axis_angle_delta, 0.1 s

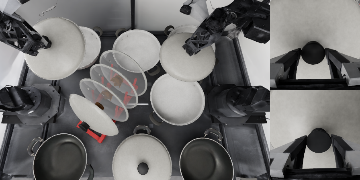R 195 -234 217, 14 8 -99, 64 -77 3, 40. L 165 304 300, 33 -18 -93, -67 -74 -10, 41. Camera -124 -4 691, 28 0 -96, 0 -100 0

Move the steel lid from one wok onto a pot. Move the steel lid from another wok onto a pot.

right position: 6.1 -1.0 -0.8; rotation: 0.30 -0.13 -0.94 9.5; gripper: 2.2
left position: 6.6 -1.8 -4.0; rotation: 0.16 0.48 0.86 10.3; gripper: 2.2
